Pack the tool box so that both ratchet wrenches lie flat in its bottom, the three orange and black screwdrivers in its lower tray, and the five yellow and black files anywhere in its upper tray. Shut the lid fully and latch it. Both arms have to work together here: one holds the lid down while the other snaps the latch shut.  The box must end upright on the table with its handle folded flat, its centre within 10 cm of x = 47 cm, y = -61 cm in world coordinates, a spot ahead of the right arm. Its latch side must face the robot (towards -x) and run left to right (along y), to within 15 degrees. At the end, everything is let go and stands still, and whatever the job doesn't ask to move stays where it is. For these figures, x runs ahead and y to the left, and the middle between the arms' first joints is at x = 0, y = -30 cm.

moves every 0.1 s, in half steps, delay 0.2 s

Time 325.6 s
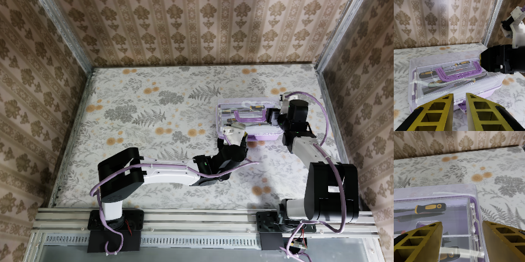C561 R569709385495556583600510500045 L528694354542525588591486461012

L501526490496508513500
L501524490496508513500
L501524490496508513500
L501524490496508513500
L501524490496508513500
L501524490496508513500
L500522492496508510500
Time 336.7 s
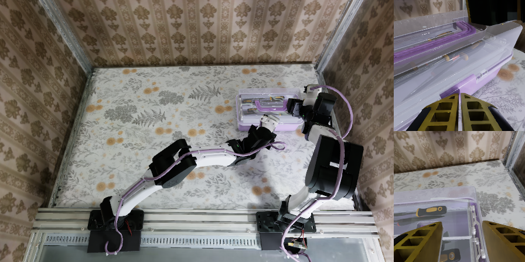C561 R592708396496549587599512498045 L562721374557535575580498440000

R523518500493512501517 L489496492500498503518
R523518500492512500517 L482484482500498503518
R523518500492512500514 L469464466500498503513
R516508504496508493500 L453442454
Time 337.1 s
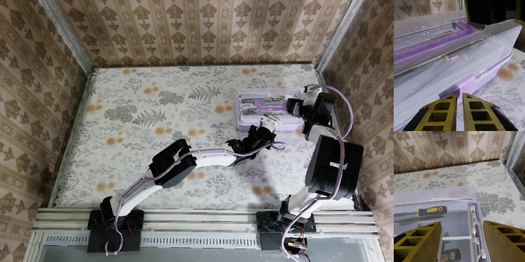C561 R592709396496549587599514496054 L563721374557535574580499440010

R513506507497506492500 L456402448504496496500
R511500503496506490500 L463358446507496484500
R511500503496504490500 L483366452507498482500
R508494500497504489500 L478380445507498484500
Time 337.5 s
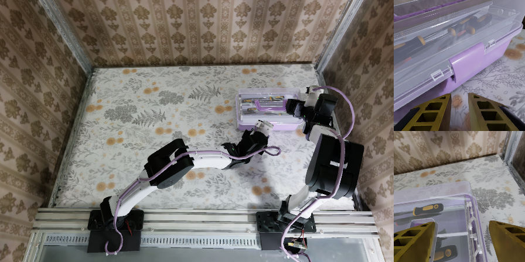C561 R593710395497550586598517494061 L555724370553542574580504440017

R508490497497504489500 L470402445503498489500
R503470486497504489500 L463418446501496493500
R497452475497504489500 L467414448501496490500
R493430459497504486500 L477420463503496489500
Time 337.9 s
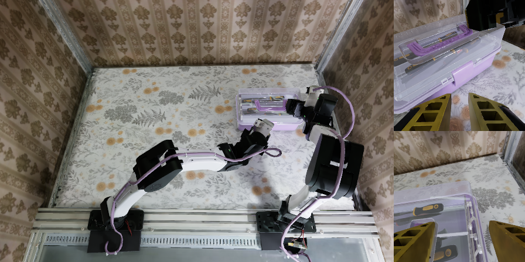C561 R593710395497551586598518493061 L552712364555539574580503439017

R490410451501502484500 L483436472503496489500
R493408439503500480500 L486450480501496490500
R497420429500498477500 L486458483500496492500
R501438428496496476500 L487456482501496490500
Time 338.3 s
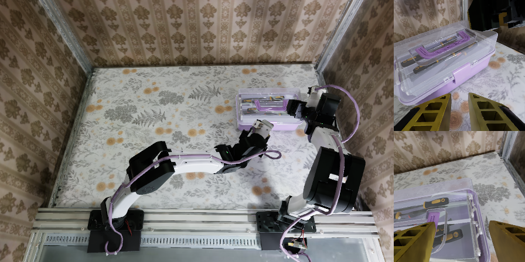C561 R591703389497554584598518492061 L551707361555538574580503440017

R504452431494496475500 L487456482501496490500
R502460438494494475500 L489454483501496490500
R502462446496494476500 L490454482500496489500
R504464456497494477500 L490454482500496489500
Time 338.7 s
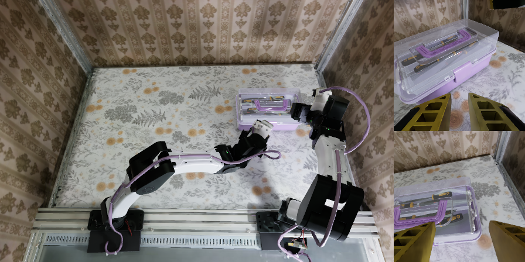C561 R591695378500555583599513491061 L550708361554539574580503440017

R503464466501494479500 L490452482500498489500
R501462476503494480500 L490452482503498489500
R501458482506494480500 L490452482503498489500
R501458484507494479500 L490452482503498489500
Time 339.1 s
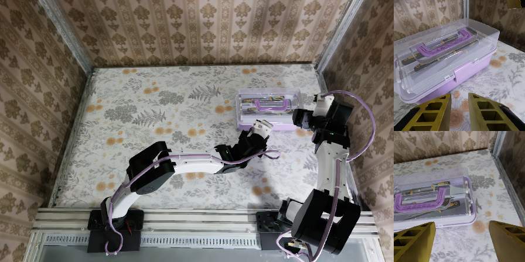C561 R591693371501560580599510491061 L550708361554539574580503440017

R504454487508494480500 L491450483503498489500
R504450487510494479500 L493448482503498489500
R506450489510494479500 L496448484501498487500
R504450496511492480500 L496450487501498487500
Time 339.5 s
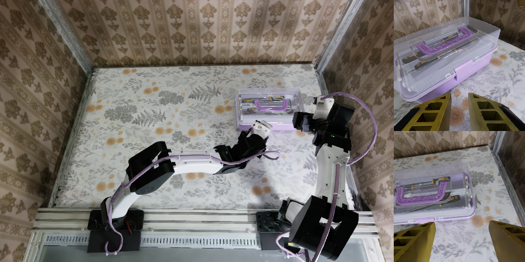C561 R590693367501562579599509491061 L550708360554539574580504440017

R504452501513494482500 L496452487501498487500
R504452507513494482500 L496454487503498489500
R503450508514494483500 L496454487503498489500
R503450508514494483500 L496454487503498489500
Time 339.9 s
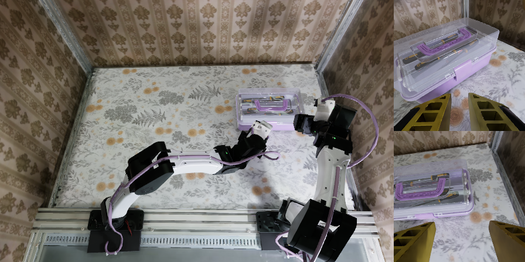C561 R590693365502563578599508491061 L550708360554539574580503440017

R503450508515494482500 L496454487503498489500
R504448510515492482500 L496454487503498489500
R504448510515494482500 L499456490503498489500
R503448511515494482500 L500468494501498490500
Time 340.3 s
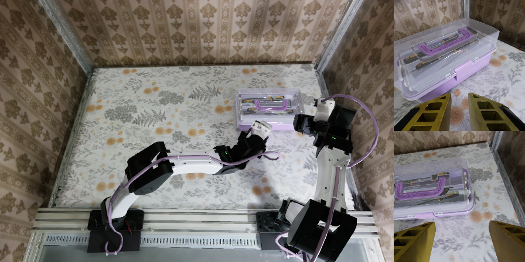C561 R590693365502563577599508491061 L549707359554539575580503440017

R503448511515494482500 L500488500
R503448511515494482500
R503448511515494482500 L500504503
R503448511515494482500 L500504503
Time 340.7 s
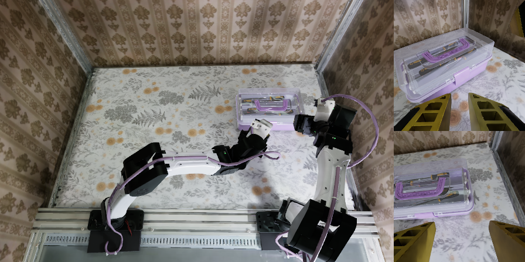C561 R590693365502563577599508491061 L549701358555536575581500441017

R503448511515494482500
R504452510514494483500 L500504503
R507462510511496486500
R506478508507498493500
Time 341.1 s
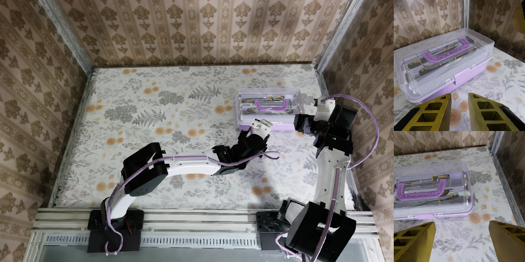C561 R590691365503561579600505493061 L549701358555536575581500441017

R504488507504500496500
R504488507504500496500
R501488507
R504488507
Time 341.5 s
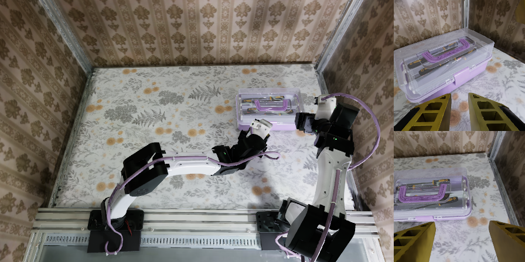C561 R590688365503560580600502494061 L549701358555535575581500441017

R504488507 L499504501
R504488507 L500504500
R504488507 L500504500
R504488507 L500504500
R504488507
R504488507 L499504501
R504488507
R504488507
R504490507
R504492504
R504494504
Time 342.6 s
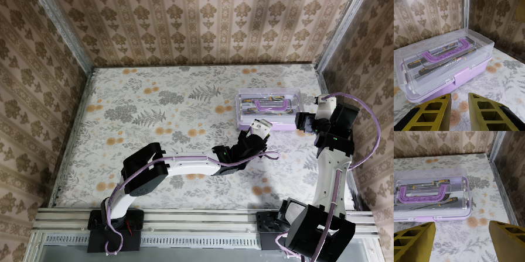C561 R591688366503559581600502494061 L549701358555535576581499441017

R504494504
R504494504
R504494504
R504494504
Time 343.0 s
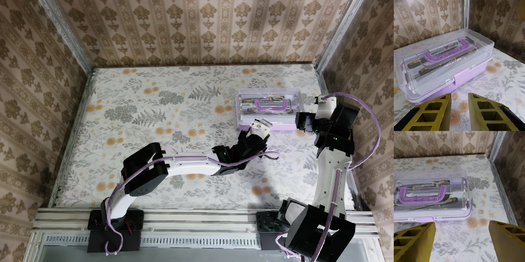C561 R591688366503559581600501495061 L549701358555535576581499441017

done
